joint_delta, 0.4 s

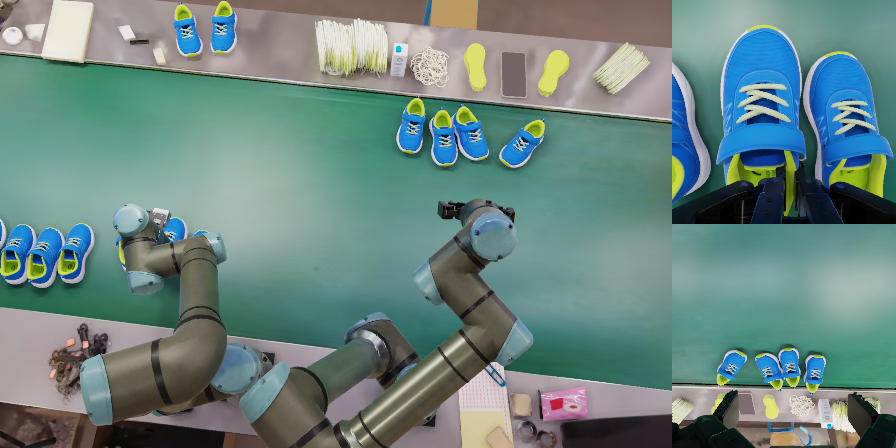R joints 45 -128 109 -96 -71 -41, 371 -270 437, 50 -2 -86, -1 100 -3, 88. L joints 112 -94 137 -132 -93 -152, 276 458 54, -1 -5 -100, -9 -99 5, 8. Camera -132 -39 1714, 32 4 -95, 12 -99 0

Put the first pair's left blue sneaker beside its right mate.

L511486520492500475492
